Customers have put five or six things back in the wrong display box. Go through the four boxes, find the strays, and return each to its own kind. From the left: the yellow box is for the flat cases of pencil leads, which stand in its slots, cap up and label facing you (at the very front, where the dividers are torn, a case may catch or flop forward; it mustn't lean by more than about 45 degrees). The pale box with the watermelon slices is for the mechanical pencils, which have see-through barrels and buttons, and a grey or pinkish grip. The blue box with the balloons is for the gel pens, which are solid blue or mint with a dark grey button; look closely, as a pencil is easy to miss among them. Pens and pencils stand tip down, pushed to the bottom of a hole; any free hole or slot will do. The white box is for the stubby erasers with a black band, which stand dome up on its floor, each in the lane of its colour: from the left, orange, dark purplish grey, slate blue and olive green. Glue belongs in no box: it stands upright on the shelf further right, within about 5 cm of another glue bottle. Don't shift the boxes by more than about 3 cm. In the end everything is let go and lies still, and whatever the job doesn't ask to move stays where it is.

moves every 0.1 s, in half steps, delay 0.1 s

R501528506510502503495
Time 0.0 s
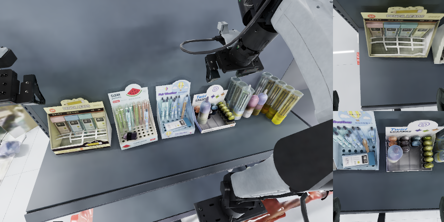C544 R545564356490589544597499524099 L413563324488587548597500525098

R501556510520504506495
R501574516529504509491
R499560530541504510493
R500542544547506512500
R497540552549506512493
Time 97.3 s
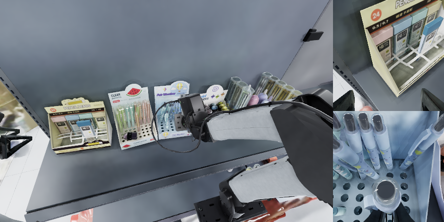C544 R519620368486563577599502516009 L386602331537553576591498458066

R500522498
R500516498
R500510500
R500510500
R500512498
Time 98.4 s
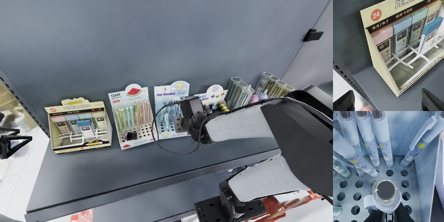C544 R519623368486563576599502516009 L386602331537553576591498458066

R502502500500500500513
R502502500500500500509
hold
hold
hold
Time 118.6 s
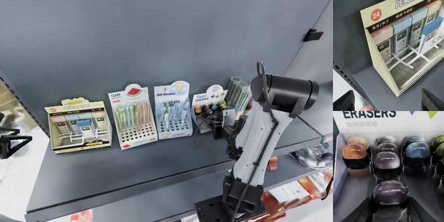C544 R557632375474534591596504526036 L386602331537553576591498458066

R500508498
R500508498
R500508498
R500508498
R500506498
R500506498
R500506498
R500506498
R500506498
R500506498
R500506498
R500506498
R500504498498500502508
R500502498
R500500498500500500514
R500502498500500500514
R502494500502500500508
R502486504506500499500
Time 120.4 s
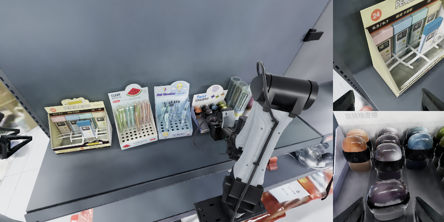C544 R557634374473536589596506526049 L386602331537553576591498458066

R504486504506500499500
R504486504506502499500
R507474491500502496500
R512458477494500495500
R513440463485498493500
R510434459479494490500
R501450450467490491500
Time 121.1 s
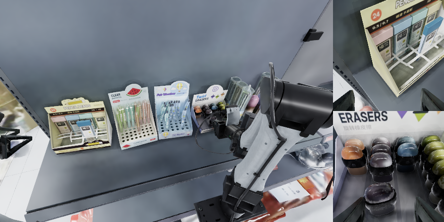C544 R561626372478539590597503522049 L386602331537553576591498458066

R495472445456488494500
R488500455462488501500
R483518464470488503500
R482526476482490504500
R489504491494492501500
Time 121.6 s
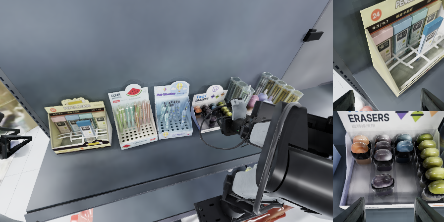C544 R562621364478555580597504524049 L386602331537553576591498458066

R493486505504492498500
R497478512510494497500
R499474514512494497500
R501476514510496499500
R501478512510496497500
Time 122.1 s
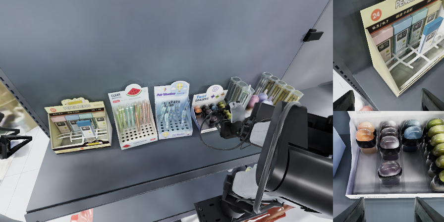C544 R560623363475558577596506526049 L386602331537553576591498458066

R501482510508498497500
R502490504
R502494502
hold
hold
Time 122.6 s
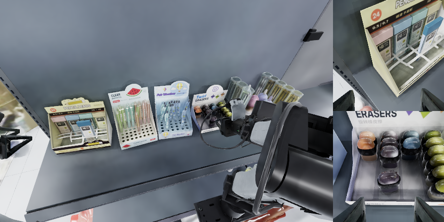C544 R560620364475555579596504528049 L386602331537553576591498458066

hold
hold
hold
hold
hold
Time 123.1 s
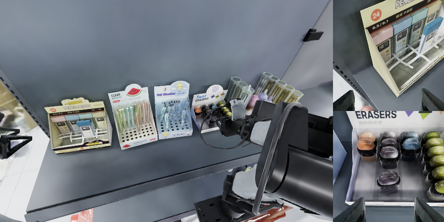C544 R560620364475555579596504528049 L386602331537553576591498458066

hold
hold
hold
hold
hold
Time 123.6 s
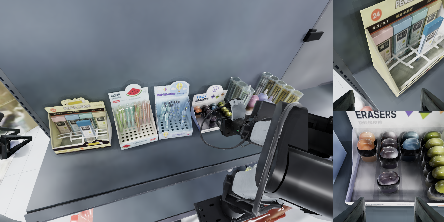C544 R560620364475555579596504528049 L386602331537553576591498458066

hold
hold
hold
hold
hold
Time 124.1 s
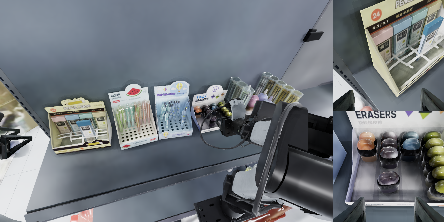C544 R560620364475555579596504528049 L386602331537553576591498458066

done
